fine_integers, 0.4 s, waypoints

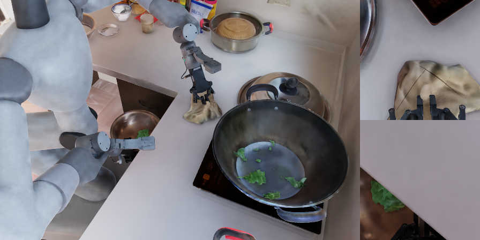R 227 -55 -76, 32 49 -81, 22 -87 -43, 5. L 472 122 42, 37 -44 -82, -76 -65 0, 9. Camera 444 -628 800, -6 65 -76, 100 10 1
22738,-5523,-7565,-25954,-1925,-5074,501,47199,12203,4224,25191,-11653,7940,941

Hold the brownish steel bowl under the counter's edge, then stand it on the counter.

21975,-917,-7113,-25739,-3614,-4540,0,47196,12206,4221,25179,-11646,7930,0
